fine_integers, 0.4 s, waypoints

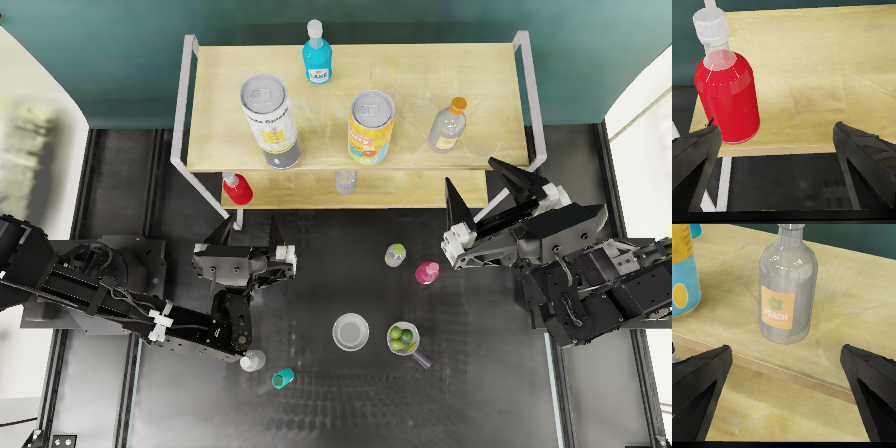R 88 -175 388, 92 36 -17, 38 -93 5, 60. L 77 145 240, 96 -1 -28, -2 -100 -2, 59. Camera -117 -4 894, 27 2 -96, 0 -100 -2
8834,-17457,38784,-21965,-4743,-18758,6015,7661,14491,23965,-25074,435,-18791,5915

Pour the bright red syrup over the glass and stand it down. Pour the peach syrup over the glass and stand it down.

9833,-16767,40485,-21868,-4194,-18918,6144,7818,15539,24266,-24714,-477,-18794,6006
